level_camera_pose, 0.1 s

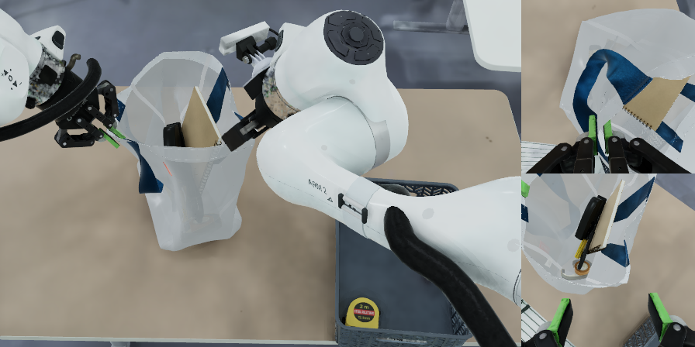R -12 741 594, -34 87 36, 74 1 67, 79. L -254 817 633, 43 90 9, 65 -38 65, 7. Camera 1045, 0 83 56, 100 0 0
R497685398466587536574501567079 L436704408543590509565462565007

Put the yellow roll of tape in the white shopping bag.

R500686394463586534570502572080 L436704408543590509565462566000
